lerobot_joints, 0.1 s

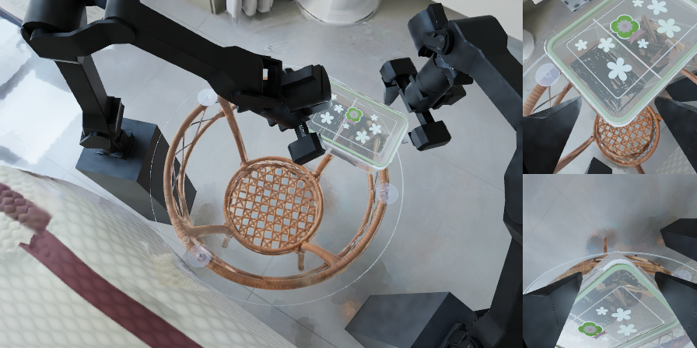R joints -38 131 114 -74 -5 83, 329 -104 64, -7 6 -100, -68 -73 0, 86. L joints 11 101 60 -17 -10 -15, 231 50 59, 41 -36 -84, -67 -74 -1, 86. Camera -114 -41 721, 29 17 -94, 51 -86 0
{"right_j1.pos": -38.3, "right_j2.pos": 131.2, "right_j3.pos": 113.8, "right_j4.pos": -73.6, "right_j5.pos": -5.0, "right_j6.pos": 83.0, "right_grip.pos": 100, "left_j1.pos": 11.1, "left_j2.pos": 101.1, "left_j3.pos": 59.8, "left_j4.pos": -17.1, "left_j5.pos": -10.4, "left_j6.pos": -15.3, "left_grip.pos": 100}

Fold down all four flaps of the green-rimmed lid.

{"right_j1.pos": -39.8, "right_j2.pos": 132.7, "right_j3.pos": 116.5, "right_j4.pos": -74.9, "right_j5.pos": -4.0, "right_j6.pos": 79.8, "right_grip.pos": 100, "left_j1.pos": 11.4, "left_j2.pos": 103.7, "left_j3.pos": 63.5, "left_j4.pos": -18.0, "left_j5.pos": -10.7, "left_j6.pos": -16.5, "left_grip.pos": 100}
